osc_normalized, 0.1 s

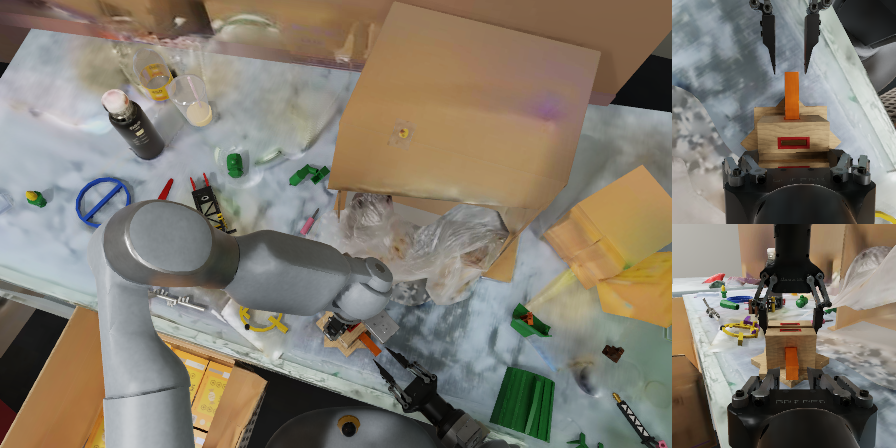R 263 -64 49, 73 64 -25, 65 -76 -1, 32. L 339 3 48, 0 3 -100, -65 76 2, 77. Camera 151 36 1158, 34 -1 -94, -4 -100 0

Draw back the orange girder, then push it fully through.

[0.011, 0.014, 0.001, 0.001, 0.000, -0.005, 0.37, 0.000, 0.000, 0.000, 0.000, 0.000, 0.000, 0.32]
